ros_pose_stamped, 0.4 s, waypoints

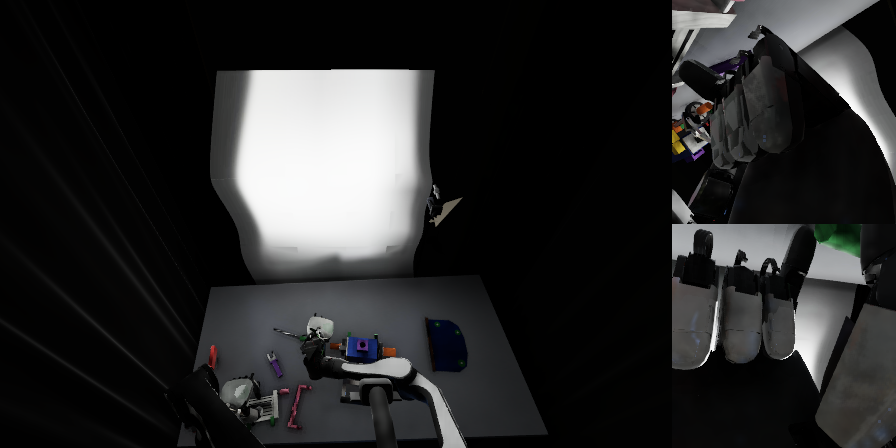R 498 152 13, 25 57 -78, -92 39 0, 34, tips 30 105 76, 33 44 81, 25 75 10, 40 75 -2, 55 74 -17. L 287 314 22, 13 -81 -57, 99 13 3, 22, tips 35 -98 69, 35 -49 70, 16 -73 11, 31 -72 -3, 44 -72 -18. Camera -56 55 1193, 70 -2 -71, -4 -100 -2
right_pose: {position: {x: 0.4977, y: 0.1523, z: 0.0131}, orientation: {x: -0.521, y: 0.787, z: 0.181, w: 0.276}}
right_gripper: {position: 0.0336}
right_thumb: {thumb_x: 0.0299, thumb_y: 0.1050, thumb_z: 0.0756}
right_index: {index_x: 0.0328, index_y: 0.0445, index_z: 0.0810}
right_middle: {middle_x: 0.0248, middle_y: 0.0748, middle_z: 0.0099}
right_ring: {ring_x: 0.0401, ring_y: 0.0747, ring_z: -0.0016}
right_little: {little_x: 0.0551, little_y: 0.0742, little_z: -0.0175}
left_pose: {position: {x: 0.2866, y: 0.3141, z: 0.0220}, orientation: {x: 0.590, y: 0.662, z: -0.293, w: 0.358}}
left_gripper: {position: 0.0221}
left_thumb: {thumb_x: 0.0351, thumb_y: -0.0979, thumb_z: 0.0688}
left_index: {index_x: 0.0346, index_y: -0.0490, index_z: 0.0703}
left_middle: {middle_x: 0.0162, middle_y: -0.0727, middle_z: 0.0109}
left_ring: {ring_x: 0.0305, ring_y: -0.0724, ring_z: -0.0035}
left_little: {little_x: 0.0439, little_y: -0.0719, little_z: -0.0178}

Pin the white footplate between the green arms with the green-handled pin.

right_pose: {position: {x: 0.4959, y: 0.1521, z: 0.0110}, orientation: {x: -0.521, y: 0.787, z: 0.184, w: 0.273}}
right_gripper: {position: 0.0303}
right_index: {index_x: 0.0328, index_y: 0.0438, index_z: 0.0812}
left_pose: {position: {x: 0.2859, y: 0.3107, z: 0.0208}, orientation: {x: 0.622, y: 0.682, z: -0.247, w: 0.295}}
left_gripper: {position: 0.0208}
left_thumb: {thumb_x: 0.0351, thumb_y: -0.0977, thumb_z: 0.0687}
left_index: {index_x: 0.0346, index_y: -0.0494, index_z: 0.0702}
